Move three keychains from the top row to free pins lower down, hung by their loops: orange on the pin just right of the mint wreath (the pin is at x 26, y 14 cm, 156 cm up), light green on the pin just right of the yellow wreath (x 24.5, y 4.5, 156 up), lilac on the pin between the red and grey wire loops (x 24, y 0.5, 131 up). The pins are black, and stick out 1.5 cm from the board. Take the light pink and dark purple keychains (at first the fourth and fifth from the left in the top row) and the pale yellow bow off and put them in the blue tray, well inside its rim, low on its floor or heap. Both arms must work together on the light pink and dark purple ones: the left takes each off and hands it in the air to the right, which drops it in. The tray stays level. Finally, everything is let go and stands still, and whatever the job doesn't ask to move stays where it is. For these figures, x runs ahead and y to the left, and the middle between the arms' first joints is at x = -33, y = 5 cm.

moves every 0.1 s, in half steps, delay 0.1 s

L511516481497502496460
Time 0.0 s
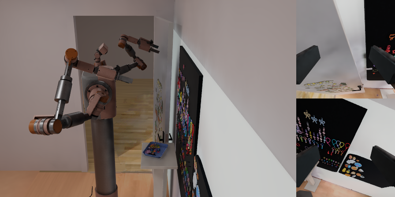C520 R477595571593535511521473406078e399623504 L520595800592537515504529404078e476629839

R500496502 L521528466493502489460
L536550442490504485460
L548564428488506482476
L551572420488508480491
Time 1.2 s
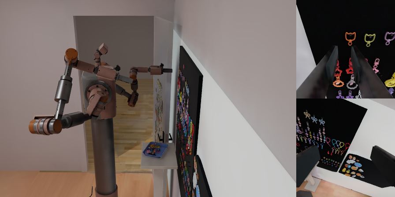C520 R477595571593535511521473406078e399623504 L548630759600500498498499400020e468698804

L531510494
L516498500
L504496501
hold
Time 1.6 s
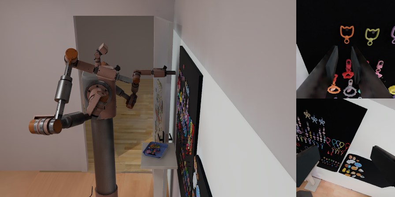C520 R477595571593535511521473406078e399623504 L552633757600501498498499400020e466701802

hold
hold
hold
hold
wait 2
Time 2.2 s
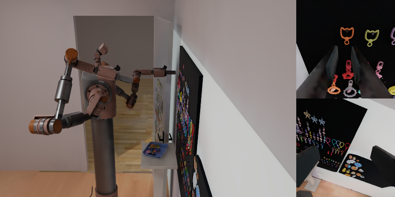C520 R477595571593535511521473406078e399623504 L552632757600500498498499400020e467700802

hold
L527500495
L552500491
L545500494
L528498500
L512500502
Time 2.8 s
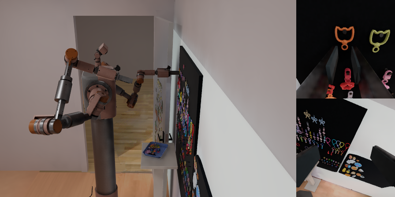C520 R477595571593535511521473406078e399623504 L560632756600500498498500400020e468699802

hold
hold
hold
L500498500500500500480
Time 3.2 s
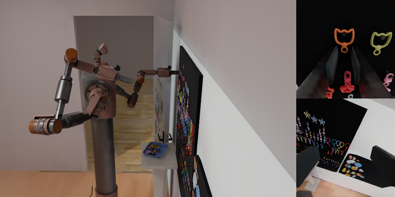C520 R477595571593535511521473406078e399623504 L560632756600500498498500400020e468699802

L500500500500500500480
L500500500500500500493
L500500500500500500493
L500500500500500500493
L498496500
L498492500
L488492500
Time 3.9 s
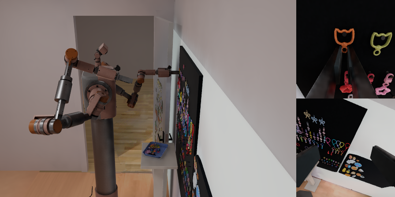C520 R477595571593535511521473406078e399623504 L560631756600501498498499400007e468699802

L476494499
L464520483
L456546468
L468580439
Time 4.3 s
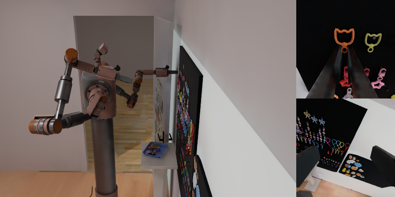C520 R477595571593535511521473406078e399623504 L554634754600500499499500400007e465702800

L482598419
L494608410
L497606411
L504590422
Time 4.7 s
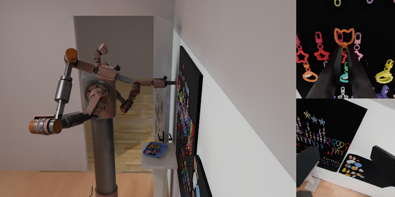C520 R477595571593535511521473406078e399623504 L552654738600499499499499400007e457710794

L511574433e492506487
L519542462e512492504
L524518487
L516504500
